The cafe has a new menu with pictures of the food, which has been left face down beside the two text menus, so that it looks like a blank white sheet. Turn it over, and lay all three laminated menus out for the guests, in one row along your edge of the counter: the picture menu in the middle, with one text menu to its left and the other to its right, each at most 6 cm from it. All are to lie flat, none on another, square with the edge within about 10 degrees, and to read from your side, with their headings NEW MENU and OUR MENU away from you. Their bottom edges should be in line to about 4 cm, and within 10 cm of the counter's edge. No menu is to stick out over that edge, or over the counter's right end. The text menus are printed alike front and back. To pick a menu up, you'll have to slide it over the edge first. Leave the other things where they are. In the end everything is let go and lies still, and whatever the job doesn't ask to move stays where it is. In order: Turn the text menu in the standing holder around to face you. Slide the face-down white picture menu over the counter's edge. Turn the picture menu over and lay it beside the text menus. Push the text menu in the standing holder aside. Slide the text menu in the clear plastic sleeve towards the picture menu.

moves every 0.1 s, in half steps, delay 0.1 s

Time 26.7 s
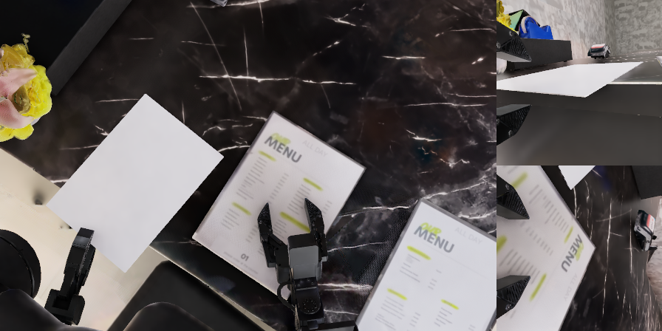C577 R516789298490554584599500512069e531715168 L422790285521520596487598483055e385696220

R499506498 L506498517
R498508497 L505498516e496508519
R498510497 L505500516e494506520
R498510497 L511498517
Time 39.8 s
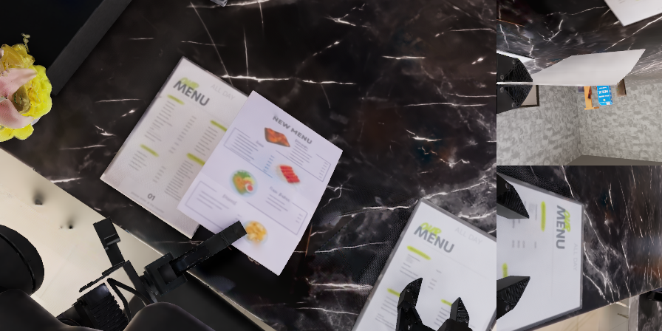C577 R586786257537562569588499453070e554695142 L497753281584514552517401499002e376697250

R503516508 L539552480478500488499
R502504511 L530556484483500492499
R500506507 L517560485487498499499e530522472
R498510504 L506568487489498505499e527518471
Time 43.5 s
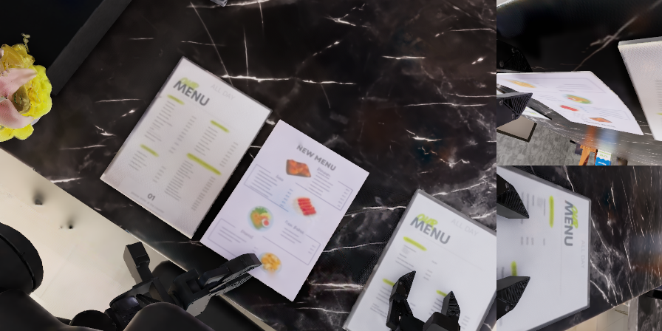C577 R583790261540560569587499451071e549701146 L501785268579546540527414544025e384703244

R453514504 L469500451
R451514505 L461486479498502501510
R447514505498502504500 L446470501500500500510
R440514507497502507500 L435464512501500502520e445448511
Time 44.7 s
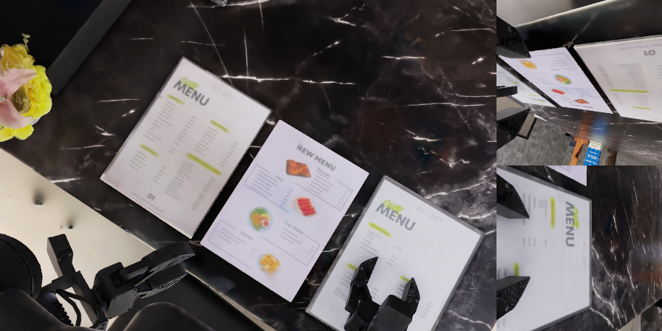C577 R566790267541560569586500449071e542705149 L469766272579546540527415545067e362678255

R482502494 L484492501e492482505
R486490492 L499496498e497496492
R491472494498500501504
R503456501e506488482
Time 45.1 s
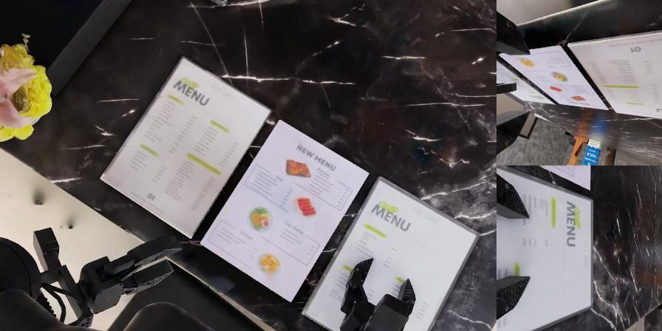C577 R564789265540563567586499449071e543704147 L467766272579547539528415545070e360674257

R515434505504502500512
R524422501503502501510
R518442503503500501508
R530446503504500500510
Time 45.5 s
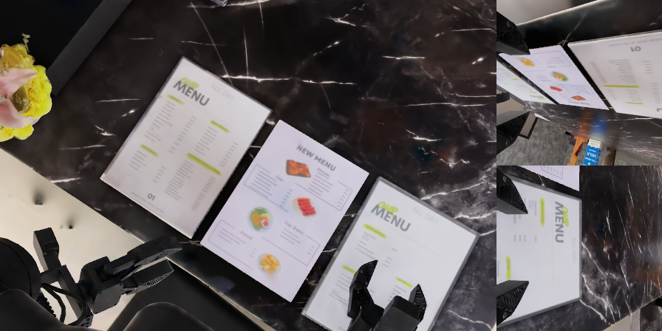C577 R567778265540562567586499449082e547700143 L468765272579547539528415545070e360674257

R537446496503500501508
R548438498503500498506
R547442496503502498508
R546448495503502498506
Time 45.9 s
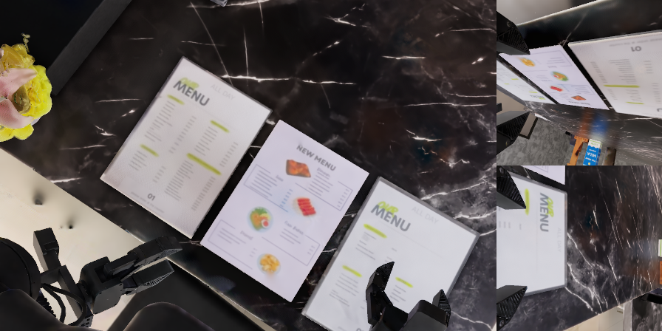C577 R574769263540563567586500449091e552694140 L468765272579547539528415545070e360674257

R542454495503500498505
R531464497
R525470499503500501505
R520474502
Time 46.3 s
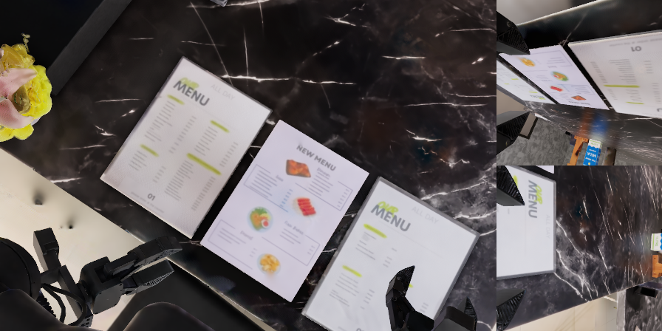C577 R580763261540562567586500449096e557690138 L468765272579547539528415545070e360674257

R518474503
R513478501
R511482503e497498495
R508484505e497500495
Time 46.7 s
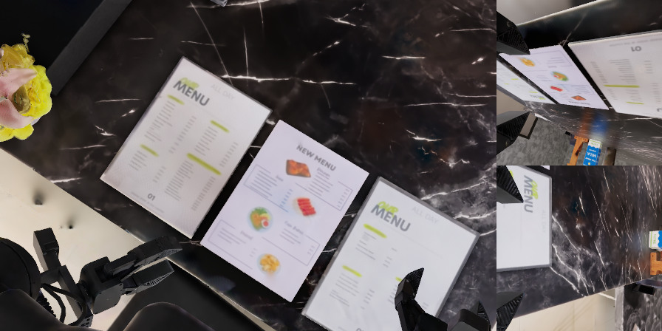C577 R584760260540562567586500449099e559687137 L468765272579547539528415545070e360674257

R508482505
R508482505
R509482504
R505486504
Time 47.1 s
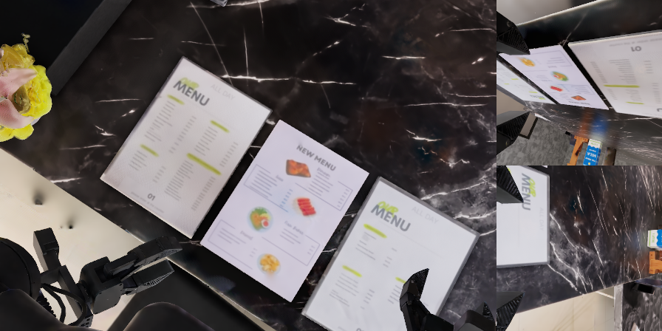C577 R585759260540562567586500449099e559687137 L468765272579547539528415545070e360674257

R502490503
R499492506
R500490507
R500490507
R500490507
R501492506
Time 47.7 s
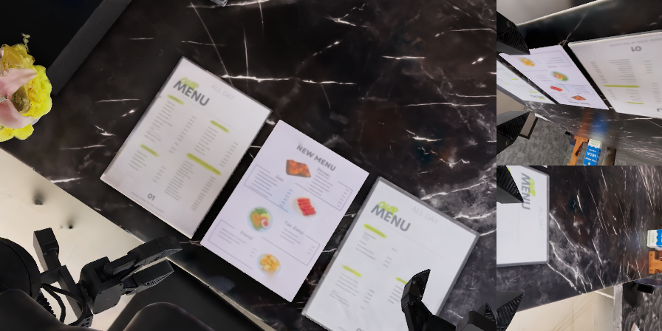C577 R585758260540562567586500449099e559686136 L468765272579547539528415545070e360674257

R502494503
R501496502
hold
hold
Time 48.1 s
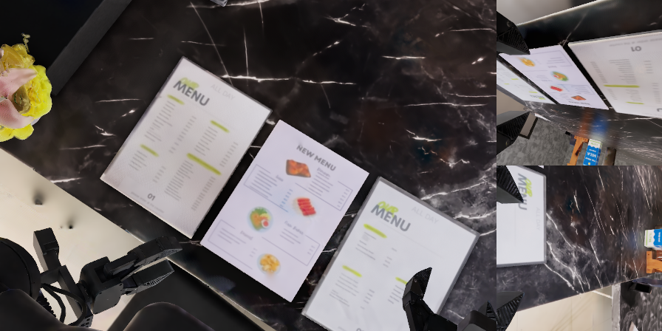C577 R586758261540562568586500449099e559686137 L468765272579547539528415545070e360674257

hold
hold
hold
hold
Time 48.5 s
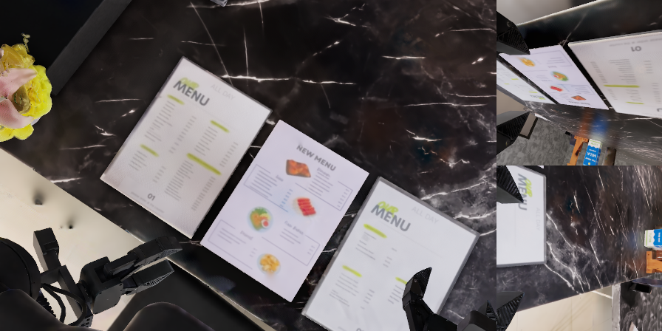C577 R585758261540561568586500449099e559686136 L468765272579547539528415545070e360674257

hold
hold
hold
hold
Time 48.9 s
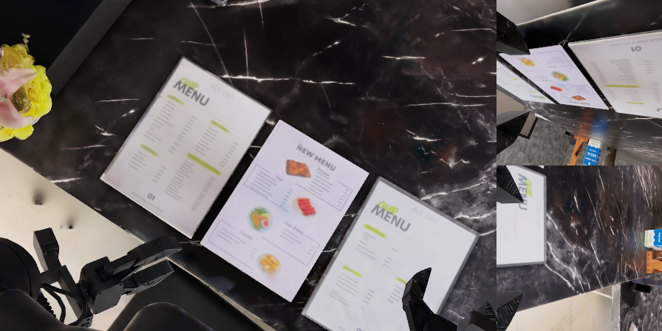C577 R585758261540562568586500449099e559686136 L468765272579547539528415545070e360674257

hold
hold
hold
hold
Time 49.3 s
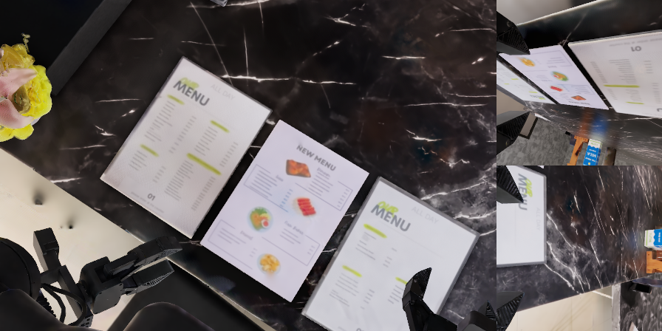C577 R585758261540562568586500449099e559686136 L468765272579547539528415545070e360674257

done
